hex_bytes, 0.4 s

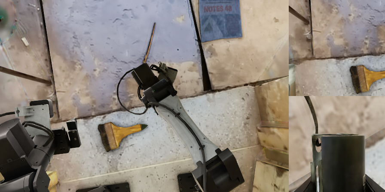R 55 884 94, 13 98 12, 94 -9 -31, 44. L -236 643 -7, -6 87 49, 99 0 13, 98. Camera 963, -1 99 10, 100 1 0

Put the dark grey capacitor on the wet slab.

8B065A7F097A7A9218FFF800800800800800800000
